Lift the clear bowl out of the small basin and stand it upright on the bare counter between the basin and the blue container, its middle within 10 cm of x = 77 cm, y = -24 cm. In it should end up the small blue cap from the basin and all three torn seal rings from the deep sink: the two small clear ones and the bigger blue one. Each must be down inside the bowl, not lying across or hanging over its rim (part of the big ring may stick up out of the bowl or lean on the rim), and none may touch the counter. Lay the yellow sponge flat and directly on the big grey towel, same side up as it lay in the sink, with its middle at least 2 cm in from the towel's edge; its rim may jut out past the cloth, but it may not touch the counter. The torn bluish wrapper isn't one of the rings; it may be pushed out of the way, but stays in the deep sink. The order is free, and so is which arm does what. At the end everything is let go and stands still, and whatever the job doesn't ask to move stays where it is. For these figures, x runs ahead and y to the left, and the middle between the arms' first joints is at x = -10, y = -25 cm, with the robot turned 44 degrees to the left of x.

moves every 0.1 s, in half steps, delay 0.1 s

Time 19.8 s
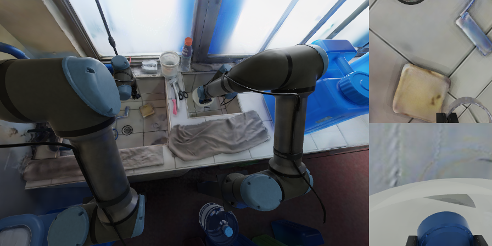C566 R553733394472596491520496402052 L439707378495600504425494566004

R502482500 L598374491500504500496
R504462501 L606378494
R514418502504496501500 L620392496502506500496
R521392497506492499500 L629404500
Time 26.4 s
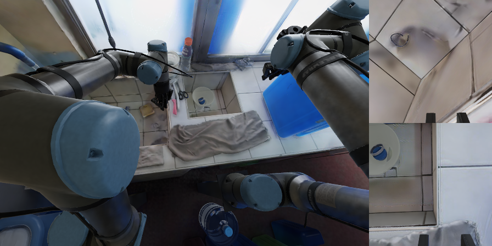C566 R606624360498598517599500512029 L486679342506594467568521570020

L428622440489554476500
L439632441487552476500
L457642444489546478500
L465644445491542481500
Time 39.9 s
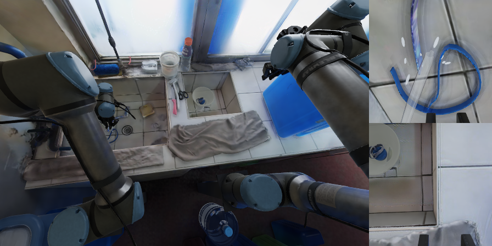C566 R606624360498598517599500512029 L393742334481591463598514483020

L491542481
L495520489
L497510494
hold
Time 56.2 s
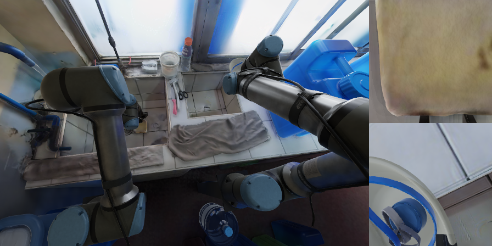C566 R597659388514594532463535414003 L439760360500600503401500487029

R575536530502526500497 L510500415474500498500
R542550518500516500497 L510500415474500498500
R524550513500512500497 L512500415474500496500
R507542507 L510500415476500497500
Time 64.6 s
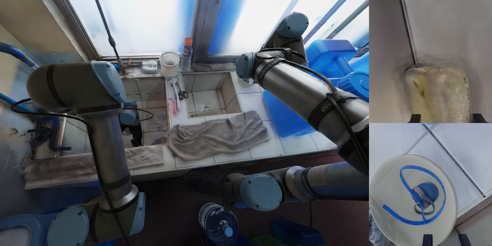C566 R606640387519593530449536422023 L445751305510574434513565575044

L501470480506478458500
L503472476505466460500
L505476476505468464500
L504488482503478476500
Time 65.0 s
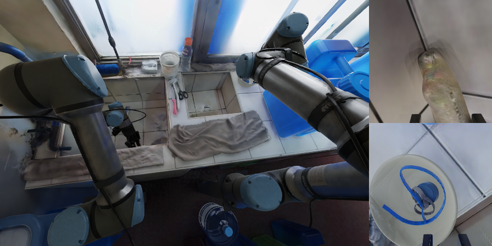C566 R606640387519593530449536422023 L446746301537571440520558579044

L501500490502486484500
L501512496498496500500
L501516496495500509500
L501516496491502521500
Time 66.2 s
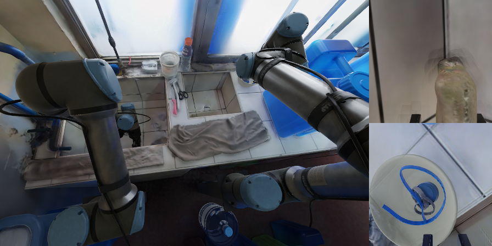C566 R606640387519593530449536422023 L447749297511574434493567574044

L499512506499500506460
L499510506500500500460
L500506502500500500473
L500502500498500500478
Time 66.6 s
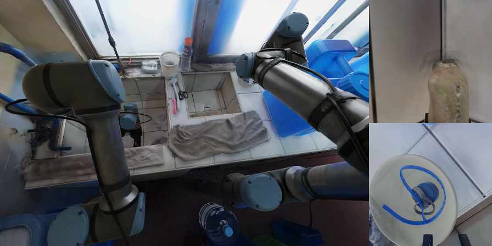C566 R606640387519593530449536422023 L447750298508574434491567574022

L500502500498500500478
L500502498500500500478
hold
hold
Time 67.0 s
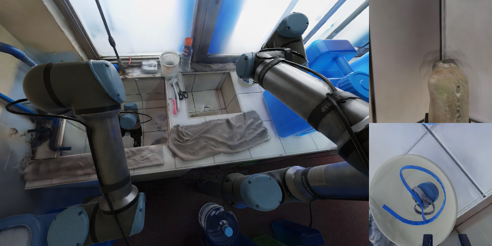C566 R606640387519593530449536422023 L447750298508574434491567574021

hold
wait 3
L499484510
L497468520
L497430540
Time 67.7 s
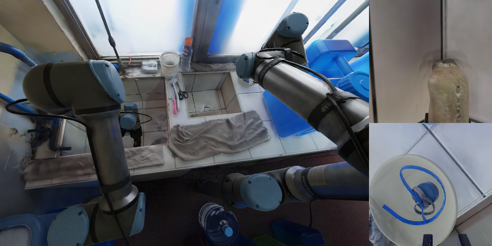C566 R606640387519593530449536422023 L447749299508574433491567573021

L499406550
L506372557498500498490
L511360554
L520348547497498495490
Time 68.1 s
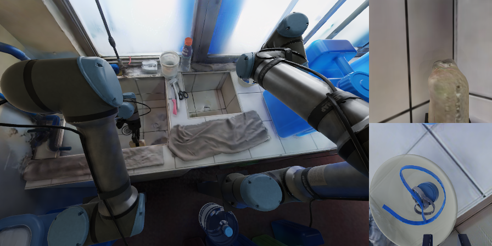C566 R606640387519593530449536422023 L447731307509573432491568573021

L527348536496498497490
L541346524495496495490
L548348515495498495490
L560352504493496495490
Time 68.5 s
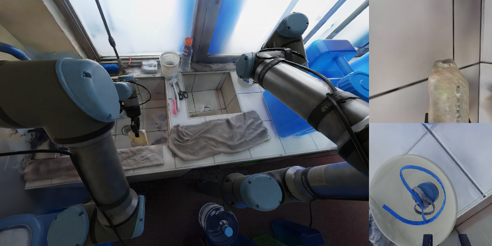C566 R606640387519593530449536422023 L453704313512570430492571570021

L567356499492496497490
L584364493492494497490
L594370493494494497490
L611386489496494497490
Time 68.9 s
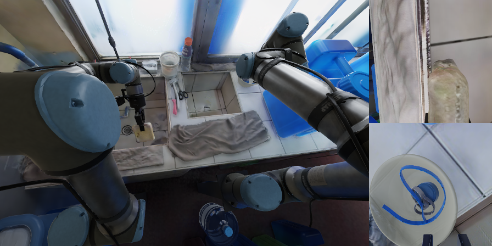C566 R606640387519593530449536422023 L466678312516566427491575566021

L619398488498494500490
L633418484498492500490
L640430483498492502490
L648448478498490502490
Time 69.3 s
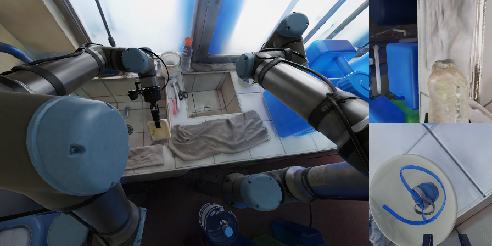C566 R606640387519593530449536422023 L489661310519564426489576564021

L651456476500490502490
L653476473500490502490
L651488472499490504490
L631524474499490504490
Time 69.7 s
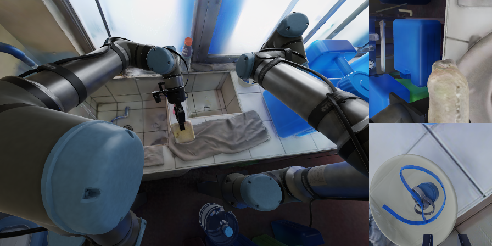C566 R606640387519593530449536422023 L516654305523564427484577562021

L610548477499492504490
L571574484
L546580486498498502490
L519568495
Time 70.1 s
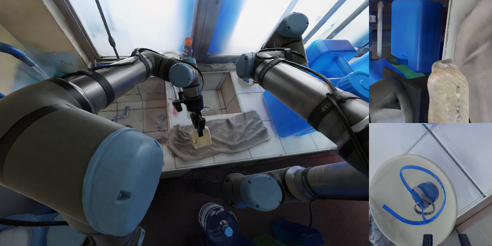C566 R606640387519593530449536422023 L535663302524564427479577561021

L511552495
L502534498
L503528496
L500514498
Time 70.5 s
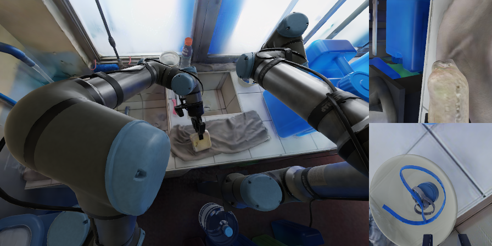C566 R606640387519593530449536422023 L537672301525564427479577561021

L500508498
hold
hold
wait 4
L500502500500498500522
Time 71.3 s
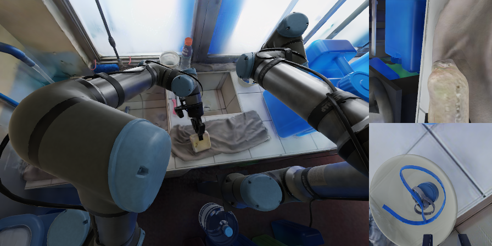C566 R606640387519593530449536422023 L537674301525564427479577560021

L500506500500498500522
L497496508500498500522
L496484516500500500515
L492484527
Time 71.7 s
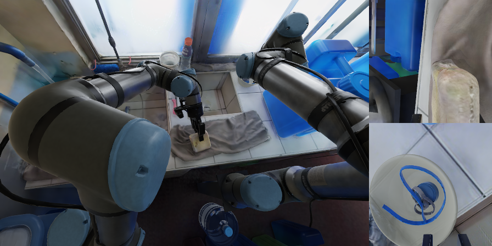C566 R606640387519593530449536422023 L537674301525564427478577560043

L489494533
L490512531
L490522527
L490522527
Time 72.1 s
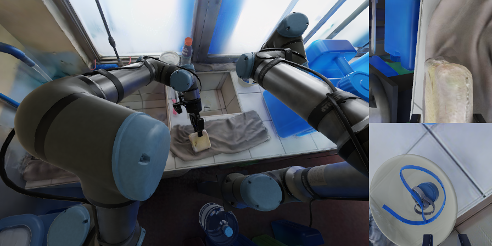C566 R606640387519593530449536422023 L535673306525564427478577560043

L490514531
L489506535
L487502537
L487478535
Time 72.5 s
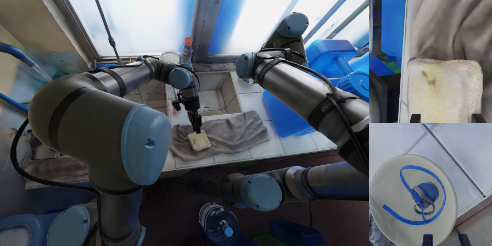C566 R606640387519593530449536422023 L533676312525564427478577560043

L490454529
L490426529
L489410535
L489414533
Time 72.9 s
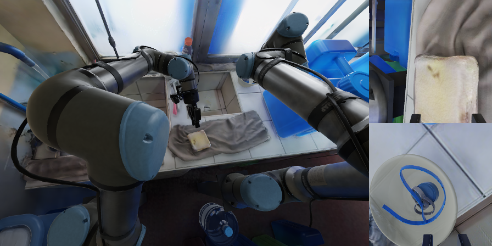C566 R606640387519593530449536422023 L531668317525563427478577560043

L490426529
L493448519
L494460515
L497480506
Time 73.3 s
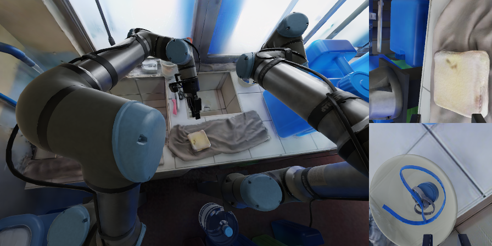C566 R606640387519593530449536422023 L530656322525563427478577560043

L497490504
L500496502
L500496502
L500496502
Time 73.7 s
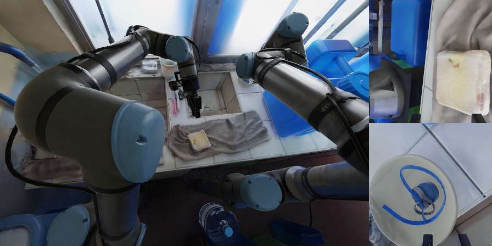C566 R606640387519593530449536422023 L529654322525564427478577560043

hold
hold
hold
hold
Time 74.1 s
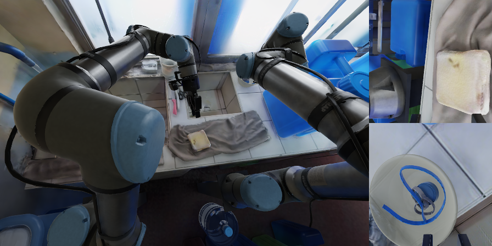C566 R606640387519593530449536422023 L529654322525564427478577560043

hold
hold
hold
hold
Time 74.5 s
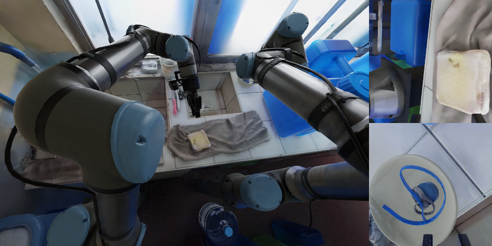C566 R606640387519593530449536422023 L529654322525564427478577560043

hold
hold
hold
hold
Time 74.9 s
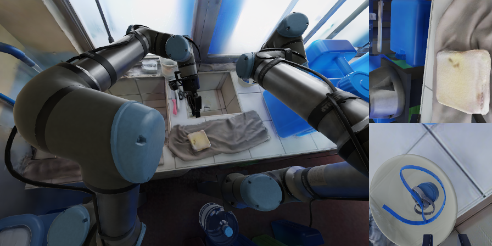C566 R606640387519593530449536422023 L529654322525564427478577560043

done
